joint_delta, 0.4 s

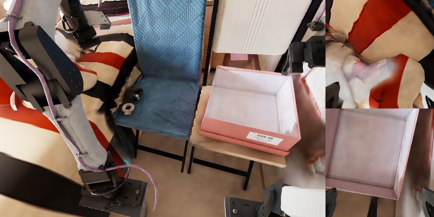R joints -12 75 90 -78 -6 -11, 282 -274 305, 46 0 -89, 1 -100 0, 90. L joints 18 108 126 -76 -12 66, 411 401 327, 44 36 -82, -57 -60 -56, 88. Camera -82 -5 559, 63 19 -76, 18 -98 -10

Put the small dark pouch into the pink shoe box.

L442552518425503536501
